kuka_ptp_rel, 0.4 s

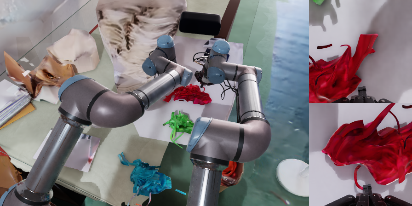R joints 93 -26 36 -108 -82 12, 891 -66 29, 12 13 -98, 12 98 15, 0. L joints 71 -34 52 -116 -98 -11, 844 86 32, 9 -19 -98, 15 97 -17, 0. Camera 7 -44 953, 59 17 -79, 28 -96 0

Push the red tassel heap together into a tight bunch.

R: PTP_REL {A1 0.41, A2 0.91, A3 -3.38, A4 8.20, A5 1.20, A6 0.01}
R: GRIP(0.0)
L: PTP_REL {A1 -0.92, A2 0.17, A3 -0.28, A4 1.23, A5 -3.81, A6 -0.87}
